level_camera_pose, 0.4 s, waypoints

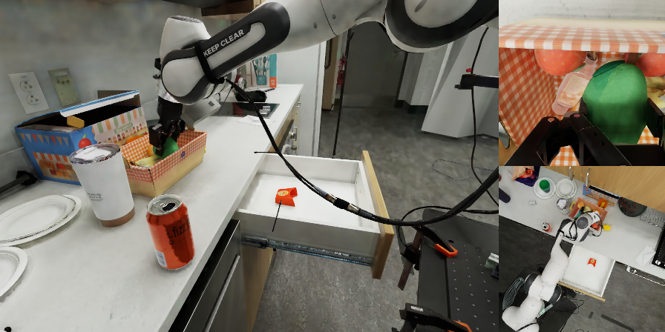R -253 273 657, -35 92 16, -37 3 -93, 59. Camera 543, -2 46 89, 100 4 0
R437568414465592516463503407059

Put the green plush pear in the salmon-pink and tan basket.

R438571414467593516463503407019
